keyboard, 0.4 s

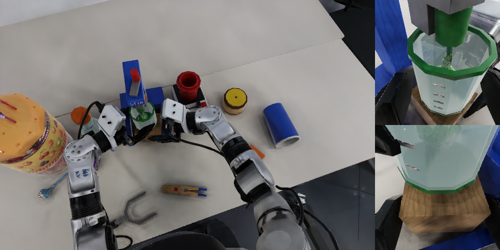R -94 643 276, -93 37 5, 6 2 100, 69. L -113 578 270, 72 24 65, 67 -1 -74, 60. Camera 680, 0 92 40, 100 0 0

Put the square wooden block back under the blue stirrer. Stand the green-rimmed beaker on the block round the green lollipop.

R> a1 r1 s1 z12 L> f11 x14
